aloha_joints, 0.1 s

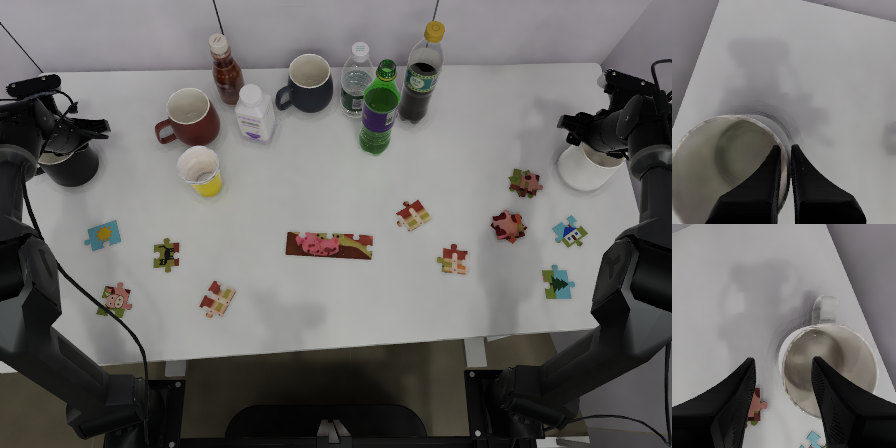R joints -23 107 -84 -1 46 -1, 433 -474 103, 41 -14 -90, -36 -93 -2, 45. L joints 17 109 -85 1 43 -3, 456 439 76, 41 13 -90, 28 -96 -1, 8. Camera -3 -2 848, 35 -3 -94, -2 -100 2
[0.289, 1.897, -1.478, 0.017, 0.752, -0.050, 0.08, -0.393, 1.865, -1.473, -0.009, 0.807, -0.010, 0.45]

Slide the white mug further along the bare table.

[0.289, 1.897, -1.478, 0.017, 0.752, -0.050, 0.00, -0.392, 1.880, -1.445, -0.012, 0.762, -0.007, 0.45]
